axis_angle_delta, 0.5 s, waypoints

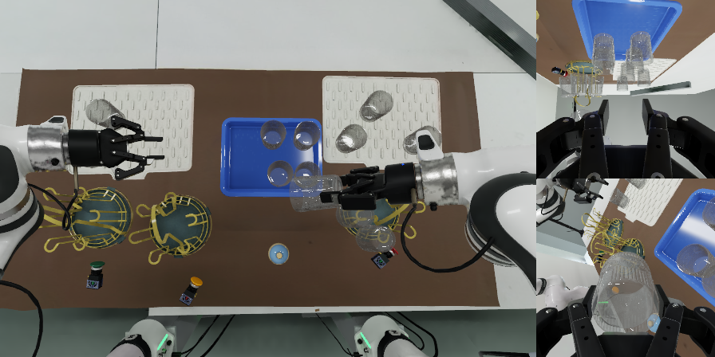R 487 -135 320, -4 86 -51, 49 -43 -76, 68. L 588 241 272, 11 -86 -50, 99 11 3, 40. Camera 449 -1 856, 12 -2 -99, -1 -100 2

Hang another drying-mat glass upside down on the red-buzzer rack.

right position: -8.8 -16.9 -0.7; rotation: -1.00 -0.05 0.02 34.4; gripper: 2.8
left position: 7.6 15.6 -9.0; rotation: 1.00 0.08 0.04 36.0; gripper: 4.0
